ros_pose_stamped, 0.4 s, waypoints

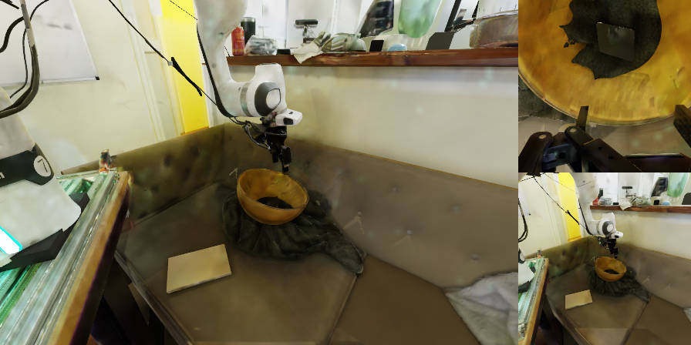R 594 222 253, 15 0 -99, 0 100 0, 81. Camera 285 -410 609, 29 83 -48, 94 -34 -2
pose: {position: {x: 0.5943, y: 0.2217, z: 0.2533}, orientation: {x: -0.002, y: 0.997, z: -0.002, w: 0.078}}
gripper: {position: 0.0811}

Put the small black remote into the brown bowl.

pose: {position: {x: 0.5799, y: 0.2166, z: 0.3179}, orientation: {x: -0.011, y: 0.998, z: -0.003, w: 0.060}}
gripper: {position: 0.0804}
